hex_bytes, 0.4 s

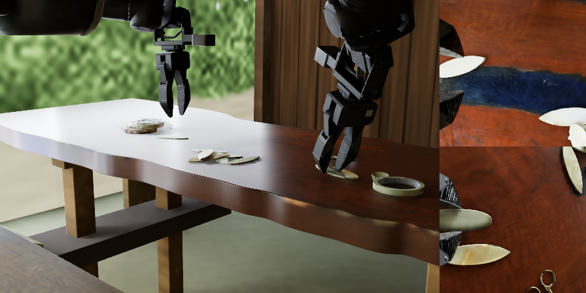R 223 273 1029, -14 92 36, 93 0 37, 29. L -119 223 1420, 4 100 -4, -57 -1 -82, 42. Camera 300, 0 22 98, 100 0 0

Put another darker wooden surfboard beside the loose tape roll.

8098027FF800800800C07B2A8B48C8873816CBA88E
